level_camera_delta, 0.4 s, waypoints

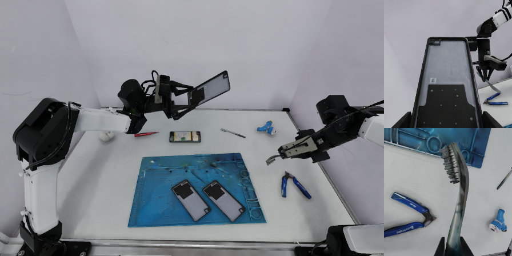R 353 487 432, -29 90 33, -27 -41 87, 15. L 0 333 542, 98 -20 -1, 7 39 -92, 73. Camera 656, 1 65 76, 100 -1 0

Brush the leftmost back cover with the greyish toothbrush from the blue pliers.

R476443523525490492485 L512559484483498519489
